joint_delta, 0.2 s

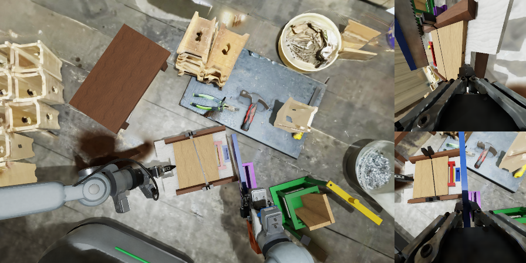R joints 26 24 -107 112 87 -17 13, 379 -229 210, 33 28 -90, 57 -82 -5, 14. L joints 49 -43 40 -101 56 7 19, 343 20 126, 44 -56 -70, -43 56 -71, 0. Camera 423 -39 1003, 8 4 -100, 41 -91 0

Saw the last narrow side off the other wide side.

R496558522557539490586486
